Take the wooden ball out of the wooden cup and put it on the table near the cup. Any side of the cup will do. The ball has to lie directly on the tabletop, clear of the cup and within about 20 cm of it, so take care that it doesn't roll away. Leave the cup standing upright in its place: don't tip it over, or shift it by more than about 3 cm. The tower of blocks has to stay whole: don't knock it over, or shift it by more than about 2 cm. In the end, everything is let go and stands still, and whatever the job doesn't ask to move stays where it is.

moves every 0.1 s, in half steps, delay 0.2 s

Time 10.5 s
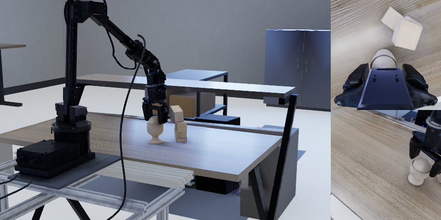C511 R492574593508600505435501576055

R500500500500500500485
R500500500500500500491
R500500500500500500491
R500500500500500500491
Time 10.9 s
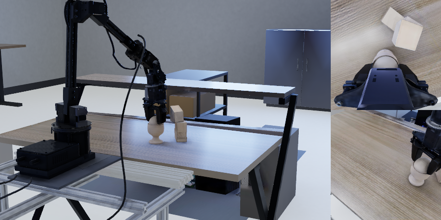C511 R492575593508600505435501576040

R502486501
R503474503
R505478505
R503488503
R503492503
R501492502
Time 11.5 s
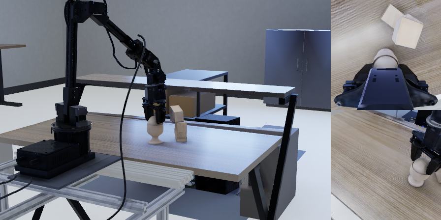C511 R491574593506600504435501576040

R501492502
R502494501
R502494501
R502496501
hold
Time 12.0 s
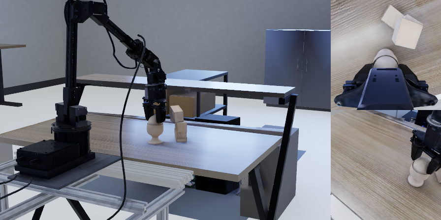C511 R491574593506600503435501576040

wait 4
R500480500
R498460501
R481454517
R459460534
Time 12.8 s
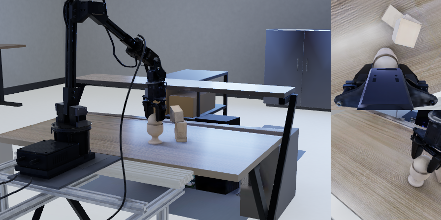C511 R491571593505600503435501576040

R462476531
R454494537501494498490
R445510540
R448510537500494500490
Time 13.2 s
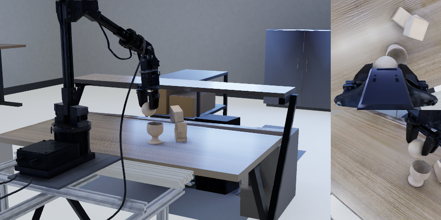C511 R486565597506600505437500578040

R454532531498492499490
R458552530
R465550521496494499490
R477556508494494500490
